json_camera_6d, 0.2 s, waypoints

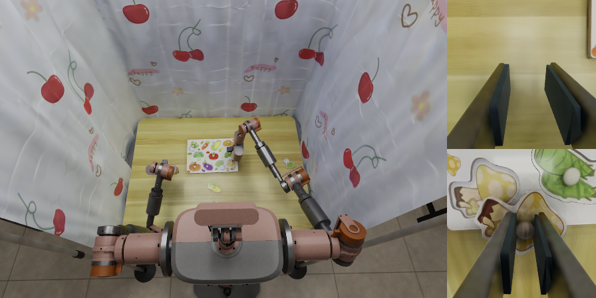R 70 39 1493, -7 46 89, 2 -89 46, 12. L -302 122 1406, 0 15 99, 100 -2 1, 25. Camera 1382, -1 -48 -88
{"right": {"position": [0.070, 0.039, 1.493], "rotation": [-0.997, -0.054, -0.053, 0.024, -0.887, 0.460], "gripper": 0.012}, "left": {"position": [-0.302, 0.122, 1.406], "rotation": [-0.022, -0.989, 0.148, 1.000, -0.021, 0.007], "gripper": 0.025}}

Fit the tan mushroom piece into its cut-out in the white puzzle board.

{"right": {"position": [0.060, 0.053, 1.491], "rotation": [-0.984, 0.115, -0.138, -0.167, -0.872, 0.460], "gripper": 0.009}, "left": {"position": [-0.302, 0.122, 1.406], "rotation": [-0.020, -0.989, 0.147, 1.000, -0.019, 0.007], "gripper": 0.026}}
